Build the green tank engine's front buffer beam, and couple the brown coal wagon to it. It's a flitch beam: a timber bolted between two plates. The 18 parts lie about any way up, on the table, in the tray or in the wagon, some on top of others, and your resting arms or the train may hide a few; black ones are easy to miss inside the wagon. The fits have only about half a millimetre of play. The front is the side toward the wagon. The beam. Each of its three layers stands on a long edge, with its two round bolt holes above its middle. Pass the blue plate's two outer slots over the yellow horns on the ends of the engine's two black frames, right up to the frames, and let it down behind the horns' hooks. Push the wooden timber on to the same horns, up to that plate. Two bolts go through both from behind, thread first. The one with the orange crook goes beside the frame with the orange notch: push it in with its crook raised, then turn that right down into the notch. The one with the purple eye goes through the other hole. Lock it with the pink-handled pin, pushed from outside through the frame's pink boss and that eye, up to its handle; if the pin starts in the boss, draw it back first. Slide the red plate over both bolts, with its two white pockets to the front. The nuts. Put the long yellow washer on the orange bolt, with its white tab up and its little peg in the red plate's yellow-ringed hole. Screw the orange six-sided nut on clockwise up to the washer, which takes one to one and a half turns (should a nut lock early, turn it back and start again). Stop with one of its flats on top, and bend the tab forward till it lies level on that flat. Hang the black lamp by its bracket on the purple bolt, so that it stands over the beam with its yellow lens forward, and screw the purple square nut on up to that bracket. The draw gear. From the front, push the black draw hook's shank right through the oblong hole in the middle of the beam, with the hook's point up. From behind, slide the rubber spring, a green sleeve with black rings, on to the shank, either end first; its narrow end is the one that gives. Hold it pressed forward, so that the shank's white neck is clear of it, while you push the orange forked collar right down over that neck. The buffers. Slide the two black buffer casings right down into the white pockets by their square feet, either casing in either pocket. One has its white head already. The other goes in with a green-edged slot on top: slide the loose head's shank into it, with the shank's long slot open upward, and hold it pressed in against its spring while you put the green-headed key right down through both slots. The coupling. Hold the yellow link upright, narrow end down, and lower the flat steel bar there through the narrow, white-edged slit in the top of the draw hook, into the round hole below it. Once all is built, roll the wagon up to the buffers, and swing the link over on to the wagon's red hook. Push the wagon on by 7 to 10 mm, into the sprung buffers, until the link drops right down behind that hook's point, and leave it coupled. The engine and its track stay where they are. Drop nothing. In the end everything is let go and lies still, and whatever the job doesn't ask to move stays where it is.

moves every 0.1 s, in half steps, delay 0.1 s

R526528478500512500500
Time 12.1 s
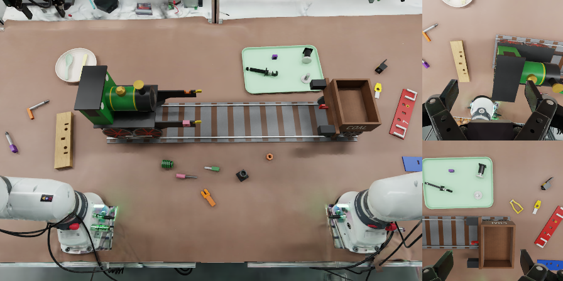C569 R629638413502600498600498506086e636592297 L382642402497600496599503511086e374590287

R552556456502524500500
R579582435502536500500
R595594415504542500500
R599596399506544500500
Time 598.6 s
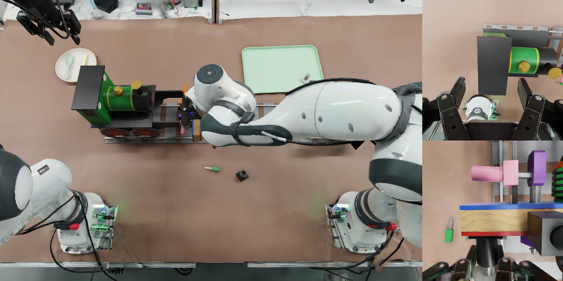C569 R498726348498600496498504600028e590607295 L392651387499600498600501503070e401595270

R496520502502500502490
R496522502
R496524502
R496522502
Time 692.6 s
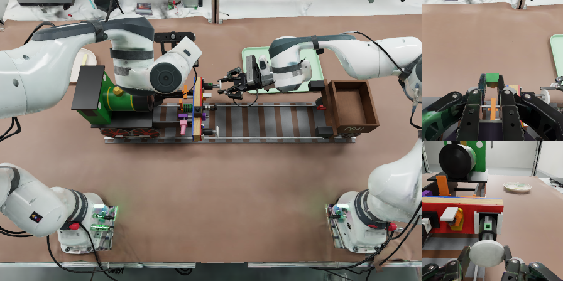C569 R505729401407536503500492600045e652650357 L472686401497571570600502503015e388592290

R478500502 L598548501
R470502502 L618558503502498502490
R466502502 L622564509
R464502500502500498490 L618566515
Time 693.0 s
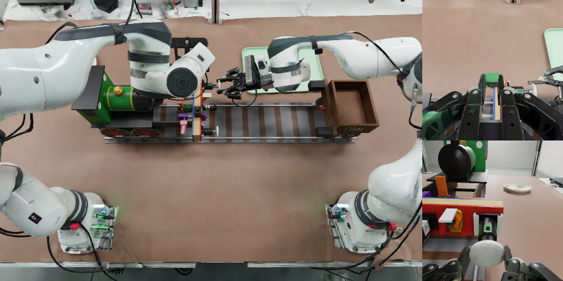C569 R503729401407536503500492600045e651650357 L483692399497572569600503502015e393595296

R472502500e480518508 L590566519
R480502500e488516506 L564564521506498498490
R486502500 L538560520506498498490
R490504500 L524556518506498498490
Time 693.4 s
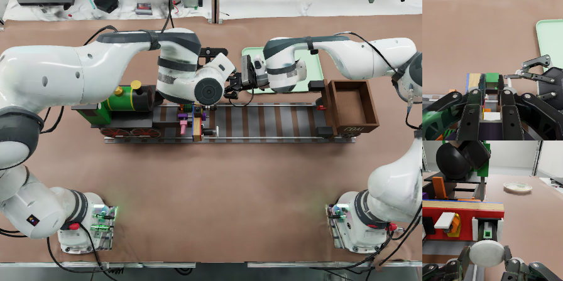C569 R501729401407537504500491600045e648652358 L496703399496573568600504502015e403601305

R492504500 L514534514506498498490
R492504500 L512516512508498498490
R492504500 L510500512508498496490
R494504500 L508492510508498496490
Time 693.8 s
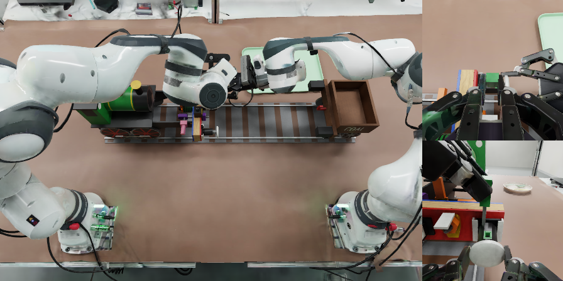C569 R500729401407537504500491600045e648652358 L497709399495573568600505502015e406603309

R494504500 L506490510508498496490
R492504500 L506492510508500498490
R492504500 L504494508508500498490
R494504500 L504494508508500498490
R494502500 L504494508508498498490
R494502500 L504494508508498498490
R494504500 L504494508508498498490
R492504500 L504494508508498498490
R492502500 L504494508508500498490
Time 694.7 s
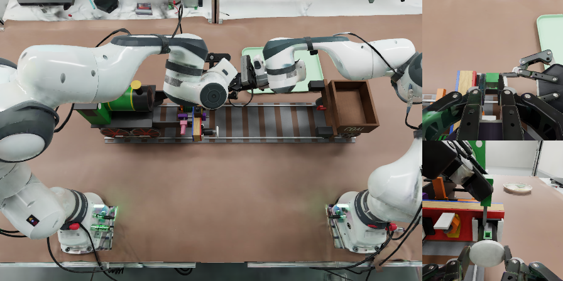C569 R500729401407537504500491600045e648652358 L498709400495573568600504502015e406604309

R494502500 L504496508506500498490
R492502500 L502498508
R494502500 L502498508
R492502500 L502498508
R494502500 L502498508
R492502500 L502498508
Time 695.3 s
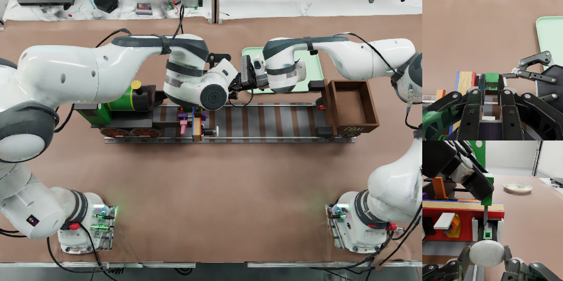C569 R500729401407537504500491600045e648652358 L498708400496572569600504502015e407604309

R494502500 L502500506
R492502500
R492502500
R492502500
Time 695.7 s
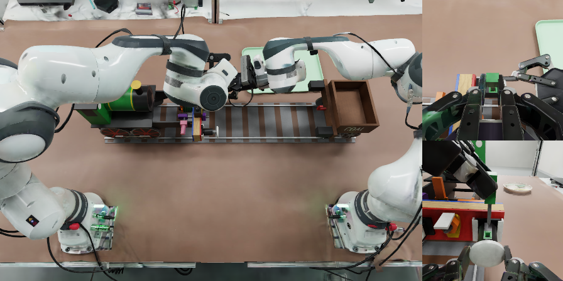C569 R500729401407537504500491600045e648652358 L498708401496571570600503503015e407604309

R494502500
R494502500
R494502500
R492502500 L500504500500498500490
R492502500 L498512498
R494502500 L498512498498496500490
R494502500 L496516498
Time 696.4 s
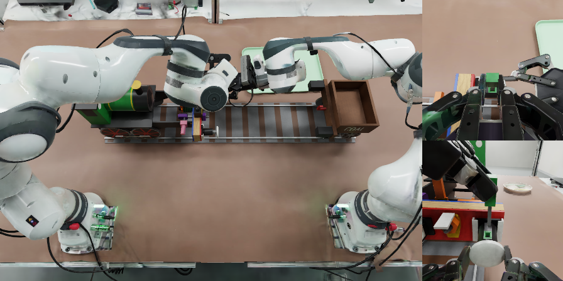C569 R500729401407537504500491600045e648652358 L498709401496571570600503503015e407604309

R494502500 L496518498498494502490
R494502500 L496514498500494502490
R494502500 L498510498
R494502500 L498504498
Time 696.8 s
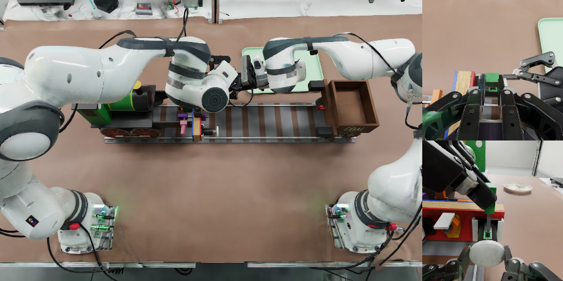C569 R500729401407537504500491600045e648652358 L498711401494571570600503505015e408605310

R494502500
R496502500 L496498500
L496496500
L496498500
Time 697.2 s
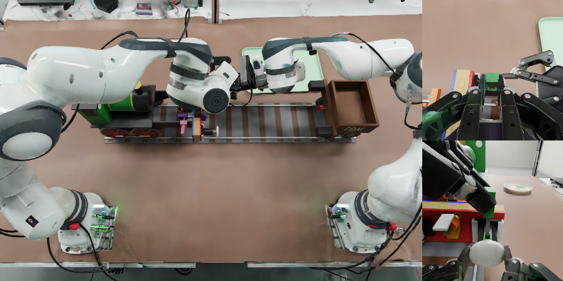C569 R499729401407537504500491600045e648653358 L498712401494571570600503505015e409605310

L496498498
hold
hold
hold
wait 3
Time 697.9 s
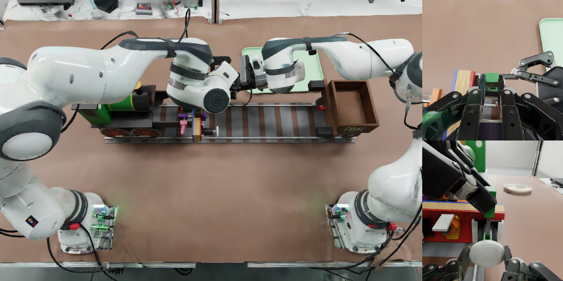C569 R499729401407537504500491600045e648653358 L498712401493571570600504506015e409605310

hold
L500504498
L500510498
L500516498
L500522498
L500520500
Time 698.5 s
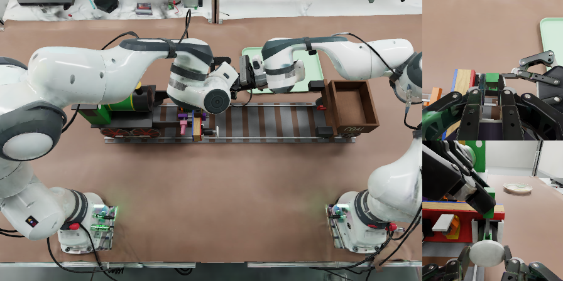C569 R499729401407537504500491600045e648653358 L498712400493571570600504506015e409605310

L500514502
L500510500
L500508500
L500508500
L500508500
L500508500
L500508500
L500508500
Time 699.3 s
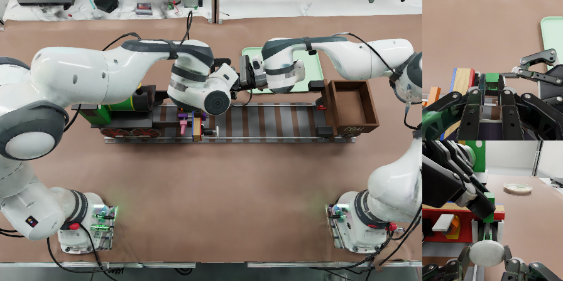C569 R499729401407537504500491600045e648653358 L498714400493571570600504506015e409606311

L500506500
L500506500
L500504500
L500504500
hold
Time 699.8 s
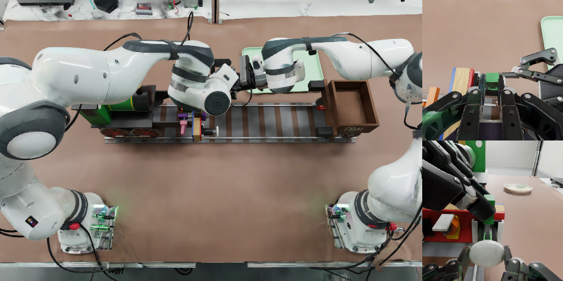C569 R499729401407537504500491600045e648653358 L498714400493571570600504506015e410606311

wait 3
R504502500 L500504500
R508502500498502502490 L500510500
R510502500 L500516500
R514502502 L500520500
R514502502 L500522500
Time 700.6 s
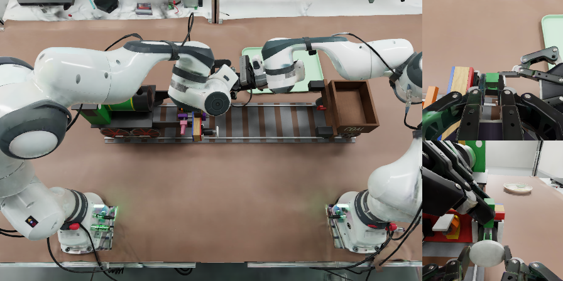C569 R499729401407537504500491600045e648653358 L498716401493571570600504506015e410607311

R514502502e524524502 L500522500498502500490
R514502502e524524502 L500516500
R514502502 L500510500
R514502502 L502504500
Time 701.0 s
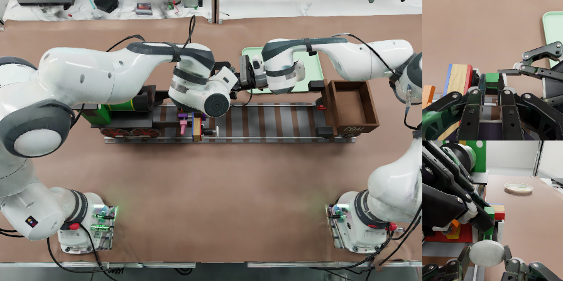C569 R499729401407536503500491600045e648654358 L498718401493571570600504506015e411608312

R514502502
R514502502
R514502502
R514502502
R514502502
R514500500e520518500
R514498500e520518500
